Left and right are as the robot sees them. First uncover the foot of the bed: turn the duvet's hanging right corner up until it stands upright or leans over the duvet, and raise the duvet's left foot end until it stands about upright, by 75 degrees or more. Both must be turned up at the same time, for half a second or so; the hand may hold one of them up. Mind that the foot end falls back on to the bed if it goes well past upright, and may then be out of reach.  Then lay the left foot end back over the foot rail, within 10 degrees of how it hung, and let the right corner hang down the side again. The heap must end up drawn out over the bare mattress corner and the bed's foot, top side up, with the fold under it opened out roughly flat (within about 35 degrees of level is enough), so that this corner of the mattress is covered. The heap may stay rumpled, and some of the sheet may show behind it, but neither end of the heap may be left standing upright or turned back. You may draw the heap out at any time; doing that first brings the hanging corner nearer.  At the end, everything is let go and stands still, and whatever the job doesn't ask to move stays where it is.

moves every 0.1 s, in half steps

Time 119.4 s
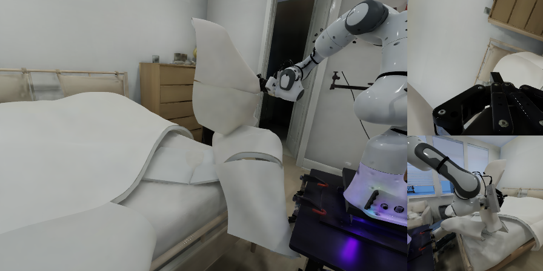C518 R572512578433487573514594530000e649452441

R469490443508494482500
R476496452507494485500
R479500455507494485500
R479504457505494487500
R476506458505494487500
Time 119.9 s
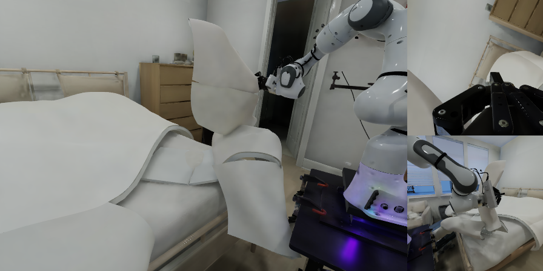C518 R570509574432488572518593533000e648449437

R472506457505494487500
R471504454505494485500
R472506459506494487500
R476506466506494489500
R481504476505496491500
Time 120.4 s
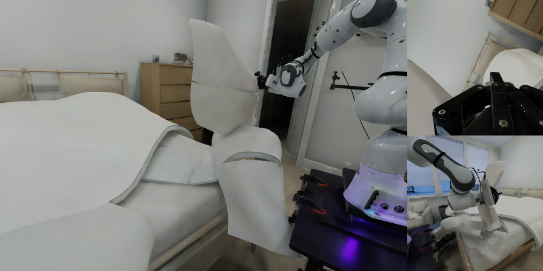C518 R568509570430491571522592534000e647448435

R486504485504496493500
R488504485504496493500
R488502485504496495500
R490502486504496495500
R491502489
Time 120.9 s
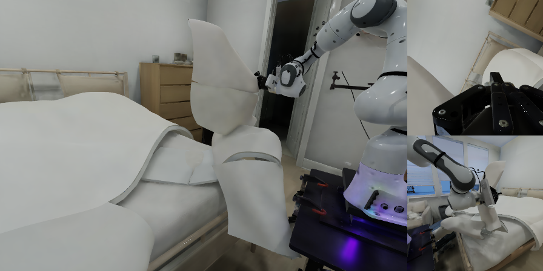C518 R567509569430491570523591535000e647448434

R491504489
R493504489
R495504490
R496506492
R498506493
